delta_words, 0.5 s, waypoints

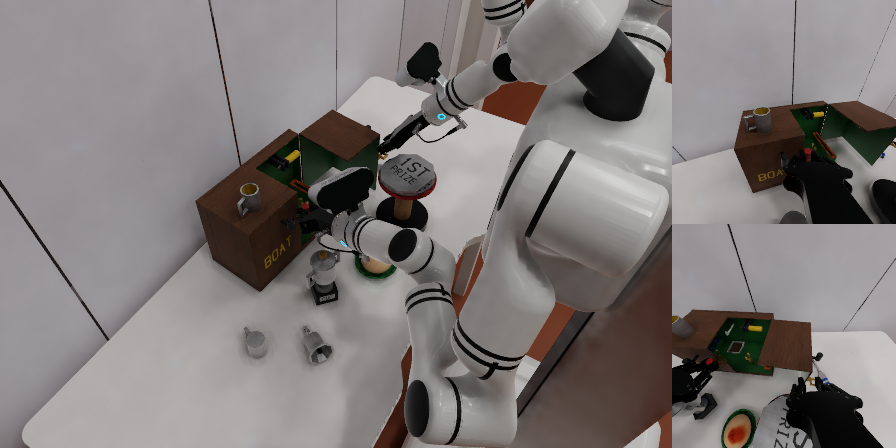R 103 687 812, -53 79 31, 51 0 86, 25. L -54 710 646, -51 50 70, 81 1 58, 15. Camera 849, 0 76 66, 100 0 0

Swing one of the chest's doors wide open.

R left 8 down 12 away 12 tipaway 1 ccw 2 tipleft 1 close 1 L right 8 up 6 near 9 tipaway 0 open 13
